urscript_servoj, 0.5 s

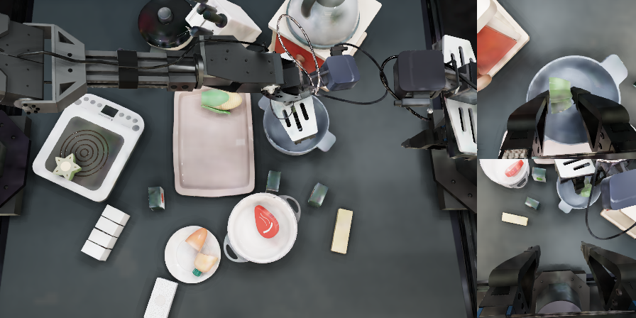R joints 5 -45 45 -4 68 6, 3 -256 212, 0 39 -92, 100 0 0, 54. L joints 6 43 -25 6 54 -11, 83 -126 42, 10 -34 -94, -96 -28 0, 28. Camera -200 -22 787, 26 0 -97, -1 -100 -1
servoj([0.0860, -0.7849, 0.7881, -0.0758, 1.1804, 0.0963]) # right
rq_move(0) # right
servoj([0.1052, 0.7478, -0.4403, 0.1037, 0.9407, -0.2007]) # left
rq_move(125) # left

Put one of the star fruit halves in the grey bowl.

servoj([0.1071, 0.7738, -0.4433, 0.1044, 0.9458, -0.2086]) # left
rq_move(68) # left
